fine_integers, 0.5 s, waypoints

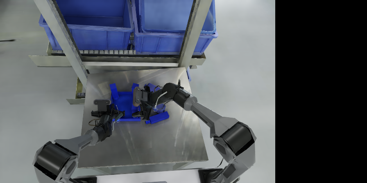R 323 35 117, 8 66 -74, -99 12 0, 61. L 377 167 29, 80 -6 -59, 7 100 0, 6. Camera -7 32 849, 49 -1 -87, -6 -100 -2
32269,3529,11725,-16721,18838,6356,6085,37679,16664,2927,758,22038,-393,609

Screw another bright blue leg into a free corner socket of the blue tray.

32187,3493,11796,-16849,18772,6302,1933,37693,16671,2930,758,22023,-342,0
